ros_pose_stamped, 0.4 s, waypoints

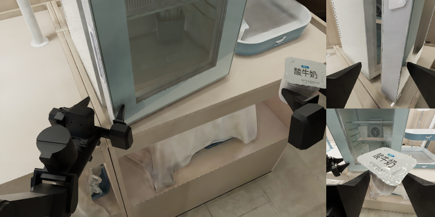R 247 -311 261, 95 9 -29, 10 -100 1, 52. L 493 -20 93, 74 -67 -2, -67 -75 2, 86. Camera 41 38 615, 57 -27 -77, -42 -91 0
right_pose: {position: {x: 0.2470, y: -0.3111, z: 0.2610}, orientation: {x: -0.801, y: -0.042, z: -0.596, w: 0.027}}
right_gripper: {position: 0.0523}
left_pose: {position: {x: 0.4933, y: -0.0205, z: 0.0935}, orientation: {x: 0.671, y: -0.250, z: 0.650, w: 0.254}}
left_gripper: {position: 0.0855}

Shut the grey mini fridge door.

right_pose: {position: {x: 0.2480, y: -0.3203, z: 0.2604}, orientation: {x: -0.803, y: -0.028, z: -0.595, w: 0.016}}
right_gripper: {position: 0.0479}
left_pose: {position: {x: 0.5037, y: -0.0158, z: 0.0951}, orientation: {x: 0.673, y: -0.244, z: 0.653, w: 0.248}}
left_gripper: {position: 0.0860}
